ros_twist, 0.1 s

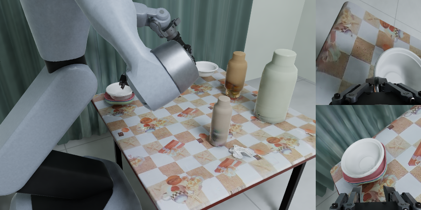R 225 71 126, 9 73 -68, 80 -46 -38, 39. L 650 207 117, 58 -23 -78, 24 -87 43, 7. Camera -108 -840 620, 40 76 -51, 89 -46 0

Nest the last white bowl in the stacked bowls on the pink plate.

right_twist: {linear: {x: 0.000, y: 0.000, z: 0.000}, angular: {x: 0.00, y: 0.00, z: 0.00}}
right_gripper: {position: 0.040}
left_twist: {linear: {x: 0.003, y: 0.003, z: 0.001}, angular: {x: 0.00, y: 0.00, z: 0.00}}
left_gripper: {position: 0.000}
